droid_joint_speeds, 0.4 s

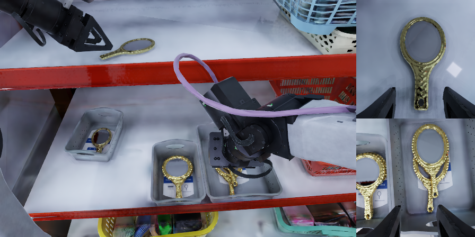R joints 39 72 48 -38 17 33, 263 -82 149, 53 4 -85, 3 -100 -3, 34. L joints 10 96 114 -79 39 46, 372 190 369, 49 -56 -67, -73 -68 4, 45. Camera -85 3 567, 75 5 -66, 5 -100 -2

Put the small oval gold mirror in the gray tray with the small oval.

[-0.63, -0.65, -0.13, -0.14, -0.18, -0.50, 0.62, 0.00, -0.02, -0.02, 0.01, 0.00, 0.00, 0.51]
